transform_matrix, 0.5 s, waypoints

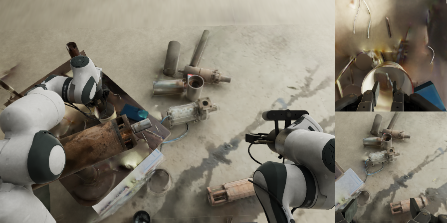R 348 -364 390, 47 1 -88, -2 -100 -2, 89. L 639 297 118, 3 4 -100, 63 -78 -1, 26. Camera 71 -13 1158, 44 -3 -90, -3 -100 1
right matrix: 0.884 -0.018 0.467 0.348 -0.027 -1.000 0.014 -0.364 0.466 -0.025 -0.884 0.390; gripper: 0.089
left matrix: 0.779 0.626 0.027 0.639 0.625 -0.780 0.037 0.297 0.044 -0.012 -0.999 0.118; gripper: 0.026

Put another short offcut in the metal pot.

left matrix: 0.696 0.717 0.031 0.703 0.716 -0.697 0.040 0.347 0.050 -0.005 -0.999 0.113
